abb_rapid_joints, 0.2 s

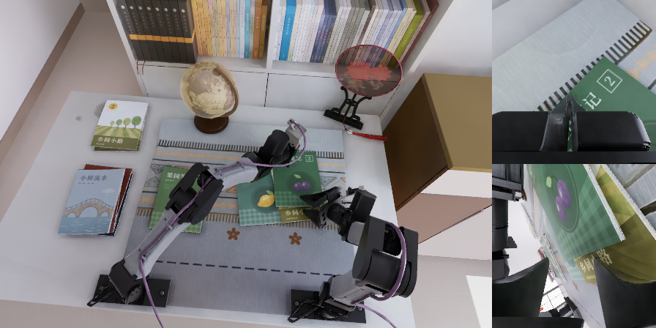R joints -17 92 22 22 -44 54, 301 -225 40, 66 52 -53, -43 -31 -85, 59. L joints -42 151 116 11 0 -1, 513 -184 24, 67 -61 -42, -67 -75 1, 0. Camera -100 -35 966, 50 2 -87, 7 -100 2
T_ROB_R: MoveAbsJ [-16.8,91.9,21.9,22.2,-43.6,53.8], vmax, fine, tool0;
T_ROB_R: g_MoveTo 59.4;
T_ROB_L: MoveAbsJ [-42.1,151.4,115.6,10.7,-0.1,-0.6], vmax, fine, tool0;
T_ROB_L: g_MoveTo 0.0;

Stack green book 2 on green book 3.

T_ROB_R: MoveAbsJ [-13.4,93.6,23.6,24.5,-40.6,56.9], vmax, fine, tool0;
T_ROB_R: g_MoveTo 59.8;
T_ROB_L: MoveAbsJ [-42.4,153.6,115.4,10.1,-0.5,-0.7], vmax, fine, tool0;
